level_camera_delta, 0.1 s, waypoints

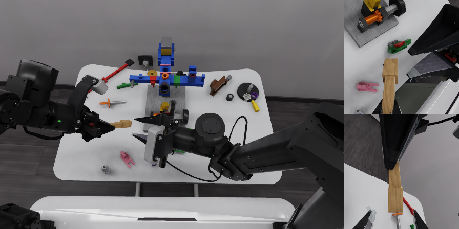R -70 508 240, -95 12 29, 14 -67 73, 37. L -137 487 231, 65 74 19, 68 -45 -58, 10. Camera 700, 3 88 48, 100 -3 0

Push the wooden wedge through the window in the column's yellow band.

R572495502491508498501 L523489491516506491490
